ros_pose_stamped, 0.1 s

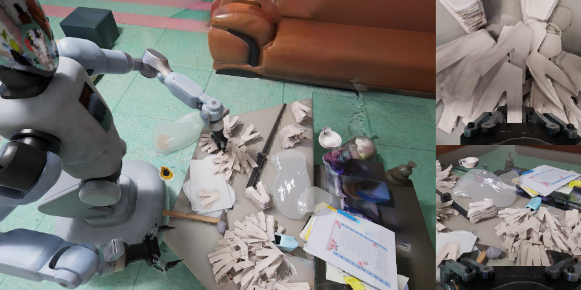R 304 -328 259, 79 22 -57, 26 -97 -2, 103. L 509 165 49, 15 -10 -98, 69 -70 17, 22. Camera 409 -527 1086, 6 57 -82, 99 -11 0
right_pose: {position: {x: 0.3037, y: -0.3285, z: 0.2591}, orientation: {x: -0.879, y: -0.111, z: -0.460, w: 0.067}}
right_gripper: {position: 0.1034}
left_pose: {position: {x: 0.5091, y: 0.1650, z: 0.0485}, orientation: {x: 0.920, y: 0.381, z: 0.050, w: 0.074}}
left_gripper: {position: 0.0223}

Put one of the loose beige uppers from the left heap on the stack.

left_pose: {position: {x: 0.5031, y: 0.1623, z: 0.0738}, orientation: {x: 0.923, y: 0.374, z: 0.051, w: 0.073}}
left_gripper: {position: 0.0082}
